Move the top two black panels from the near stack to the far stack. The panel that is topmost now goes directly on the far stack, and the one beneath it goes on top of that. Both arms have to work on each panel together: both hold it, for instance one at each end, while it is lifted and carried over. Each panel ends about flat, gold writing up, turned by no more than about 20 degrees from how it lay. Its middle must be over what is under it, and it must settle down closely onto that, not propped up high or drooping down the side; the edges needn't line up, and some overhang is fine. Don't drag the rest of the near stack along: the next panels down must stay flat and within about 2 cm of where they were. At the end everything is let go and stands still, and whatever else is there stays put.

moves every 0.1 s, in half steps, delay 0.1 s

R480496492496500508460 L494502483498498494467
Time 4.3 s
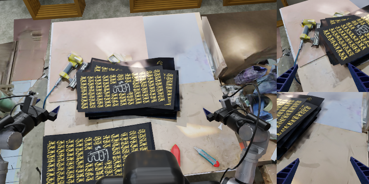C567 R600767349464559572590501544104e606744241 L394737340525559577594502467103e381705223

R461492484492502513460 L487504467499494490467
R446486476489502518460 L482506451497490486480
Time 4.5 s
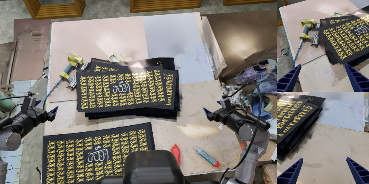C567 R597767347462559571590505543080e606744240 L393737338526559577595500468082e381706221

R437486470486502522466 L481506443496490482500
R445488474489502518478 L482506453497492486500
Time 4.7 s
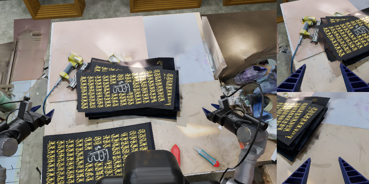C567 R592765345459559569590514542051e605744240 L391738333527558577596494472071e383708217

R445488474489500518492 L482508453497492486500
R437486470486502522500 L483508444497492484500
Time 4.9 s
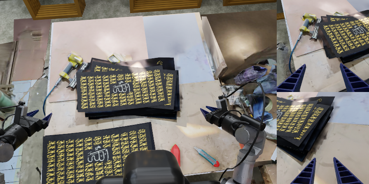C567 R585764341454559566588524540036e604745239 L389739327528557577596487475071e385711212

R446488476489502518500 L483508451497492486500
R445488474491500518500 L484508453497492486500
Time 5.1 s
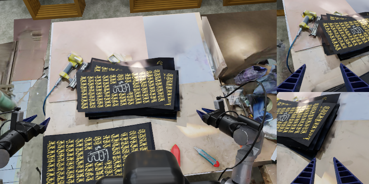C567 R580762339451559564587531538036e604746239 L387740322528557577596482478071e386713209

R439488468487502523500 L484510446497490484500
R446488472489500518500 L483510451497490484500
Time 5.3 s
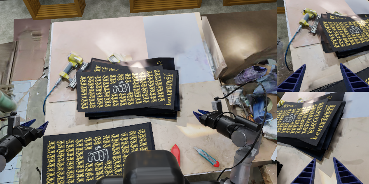C567 R574761336447558562585539536036e602747239 L386740317529556578595477481071e388715205

R446490472489500518500 L485510450497492484500
R439488468486502522500 L483514444497490484500
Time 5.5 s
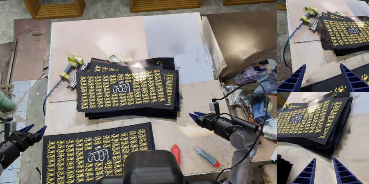C567 R569760334444556560582546534036e601748238 L385741312530555578594471484071e390716201

R446490472489502518500 L483514451497490486500
R448488471489502518500 L486514452497490486500
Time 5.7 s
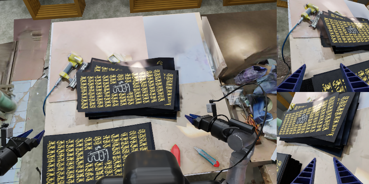C567 R563759331440555558579554530036e599749237 L383743307530554579593466487071e393718198

R440488465487502523500 L486516446497490484500
R447490469489500518500 L488516451495492485500
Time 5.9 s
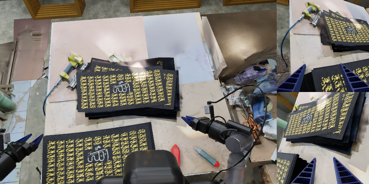C567 R557757327437552557574561527036e598751236 L382744302531553579591461491071e395719195

R449492468489502518500 L490518453497492484500
R441488463488502521500 L492522446497490484500
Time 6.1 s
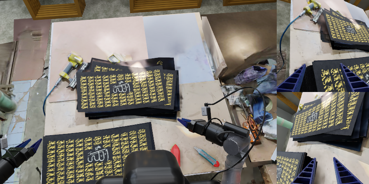C567 R552756324433550555570567523036e595752234 L381746297532552579589456493071e397720192

R447490467489500518500 L492524452497490486500
R449490467490502520500 L497524454497490486500
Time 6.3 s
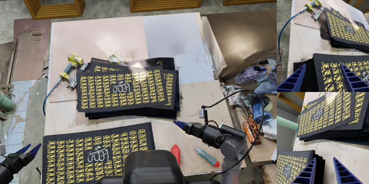C567 R546755321430548553565573520036e592754232 L381748291532551580587451497071e400721190

R444490460487502523500 L500528449496490482500
R449492462487502519500e482504466 L499526454497492484500
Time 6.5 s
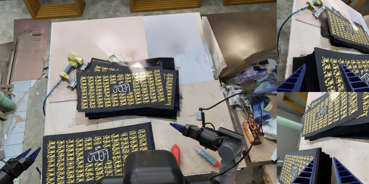C567 R541754317427544552559579516036e590755230 L381751287532550580584446500071e403722187

R453494461489502518500e484502459 L505530458497492486500
R452494457488500521500 L509536459497490484500
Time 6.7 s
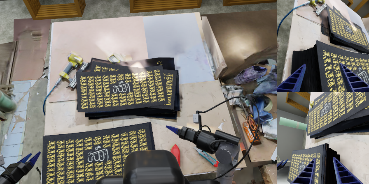C567 R536753313425541551554584512036e587755226 L381753282532549581581441503071e406723185

R457496460487502519500 L511534463495492485500
R475496477495502510500 L506520479497496492500
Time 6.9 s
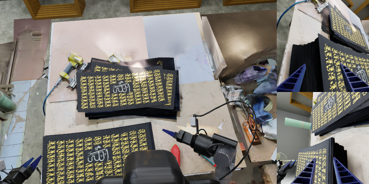C567 R531753309422538549547588508036e585756222 L382757278532548581577437507071e408724183

R482498479496500508500e508488468 L508516485498496494500
R482500477495500510500e513484462 L510520486499494492500
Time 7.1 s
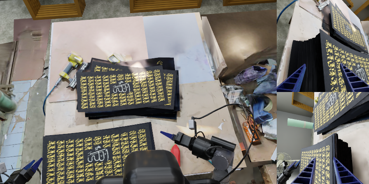C567 R528752307421535549544590506036e584755218 L383759276532548581575435509071e411725182

R483504474492500509500 L510520486499496492500
R485502480494502508500 L509516489498498494500
